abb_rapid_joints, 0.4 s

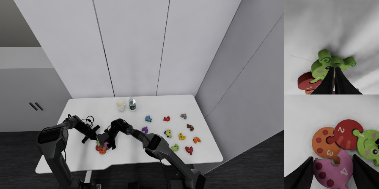R joints 54 147 -128 30 64 -77, 252 203 40, -24 46 -86, 87 49 2, 49. L joints 13 117 -65 -31 65 -9, 303 270 27, -19 -51 -84, 67 -69 27, 0. Camera -81 -15 880, 69 -4 -72, -5 -100 1
T_ROB_R: MoveAbsJ [54.4,147.3,-128.2,29.5,64.1,-76.9], vmax, fine, tool0;
T_ROB_R: g_MoveTo 48.8;
T_ROB_L: MoveAbsJ [13.1,117.1,-64.7,-30.8,64.8,-9.0], vmax, fine, tool0;
T_ROB_L: g_MoveTo 0.0;

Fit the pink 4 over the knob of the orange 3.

T_ROB_R: MoveAbsJ [54.2,147.3,-127.5,30.0,63.0,-77.7], vmax, fine, tool0;
T_ROB_R: g_MoveTo 38.2;
T_ROB_L: MoveAbsJ [12.8,117.5,-64.5,-30.4,64.2,-9.2], vmax, fine, tool0;
